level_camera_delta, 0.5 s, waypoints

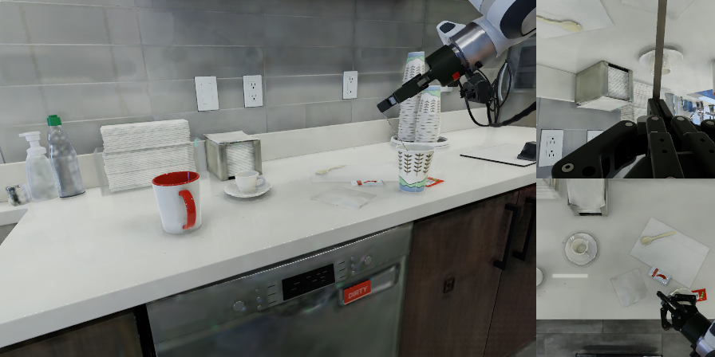R 271 59 722, -76 57 30, -38 -2 -93, 5. Camera 280, -1 30 95, 100 5 0

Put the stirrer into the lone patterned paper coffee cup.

R560484538509498518495
